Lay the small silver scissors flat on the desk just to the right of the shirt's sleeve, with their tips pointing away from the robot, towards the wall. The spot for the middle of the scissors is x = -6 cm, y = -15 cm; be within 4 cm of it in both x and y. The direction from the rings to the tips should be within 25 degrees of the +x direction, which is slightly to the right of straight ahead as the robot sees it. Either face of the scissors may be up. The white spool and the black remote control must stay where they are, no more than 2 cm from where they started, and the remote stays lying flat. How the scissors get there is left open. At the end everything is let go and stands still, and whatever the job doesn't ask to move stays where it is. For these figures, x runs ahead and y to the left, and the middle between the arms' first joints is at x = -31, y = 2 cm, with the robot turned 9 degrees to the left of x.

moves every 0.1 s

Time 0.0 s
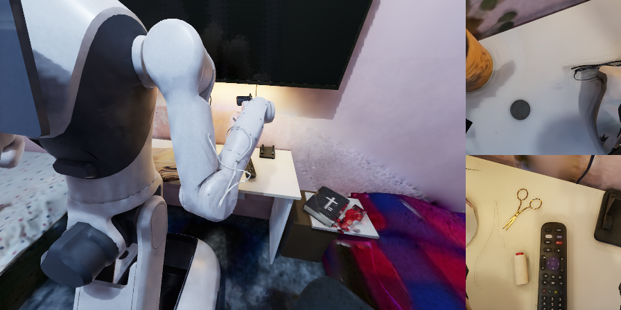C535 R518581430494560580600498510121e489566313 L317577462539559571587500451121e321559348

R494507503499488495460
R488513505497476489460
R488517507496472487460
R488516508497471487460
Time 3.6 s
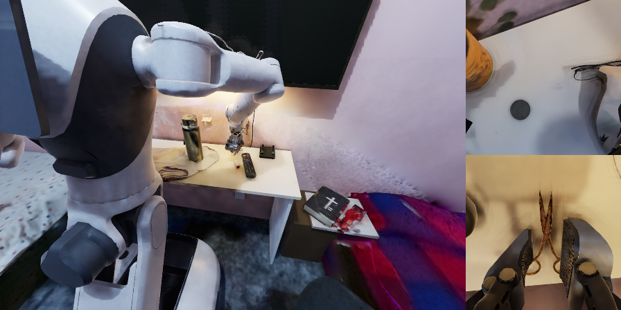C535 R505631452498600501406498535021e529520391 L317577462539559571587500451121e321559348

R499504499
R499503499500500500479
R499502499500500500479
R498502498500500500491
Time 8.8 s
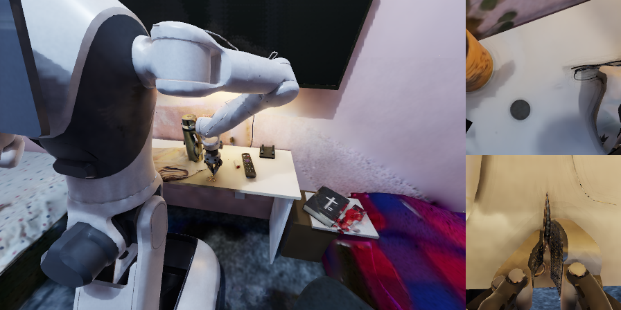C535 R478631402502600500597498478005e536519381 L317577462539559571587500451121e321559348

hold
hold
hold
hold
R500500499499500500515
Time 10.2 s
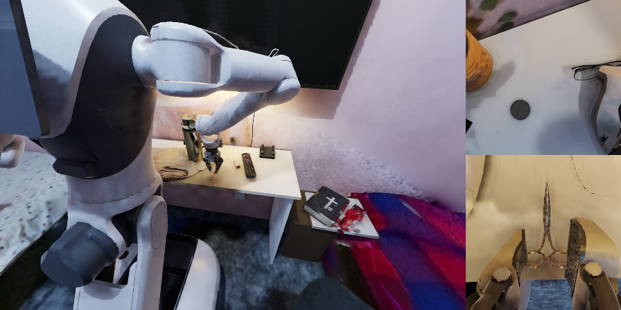C535 R478627403503600501598498478035e537516381 L317577462539559571587500451121e321559348

R504469503510500498520e508474494
R507467503512500498511
R510467505512499498500
R507480503507500499500
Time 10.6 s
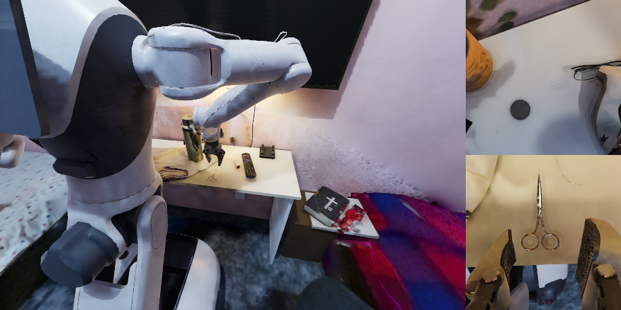C535 R480616404505599516598499478050e540507377 L317577462539559571587500451121e321559348

R503493501e500491500
Re498496504
hold
hold
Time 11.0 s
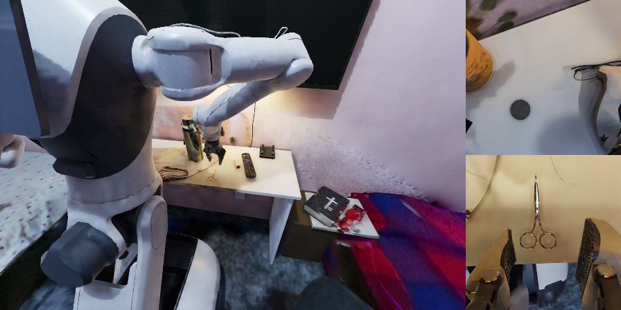C535 R481615404505598516597498478050e540505377 L317577462539559571587500451121e321559348

hold
hold
hold
hold
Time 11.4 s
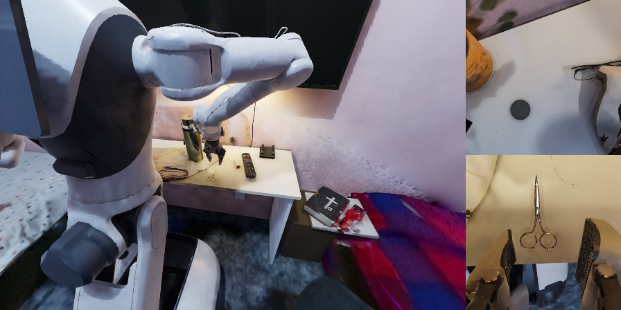C535 R481615404505598517597499478050e540505377 L317577462539559571587500451121e321559348

hold
hold
hold
hold
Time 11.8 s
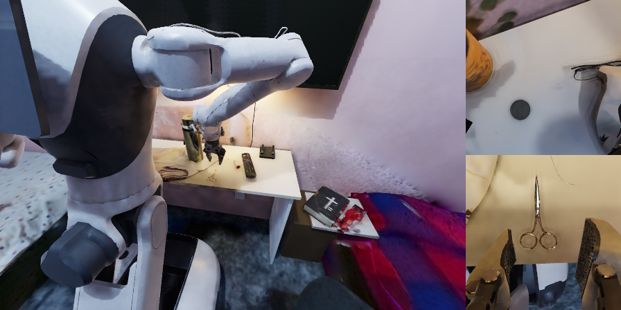C535 R481615404505598517597499478050e540505377 L317577462539559571587500451121e321559348

hold
hold
hold
hold
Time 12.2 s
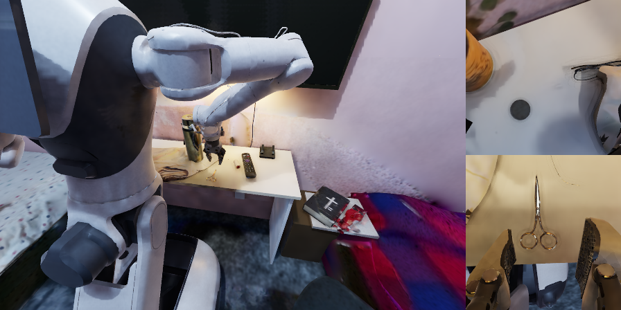C535 R481615404505598517597499478050e540505377 L317577462539559571587500451121e321559348

done
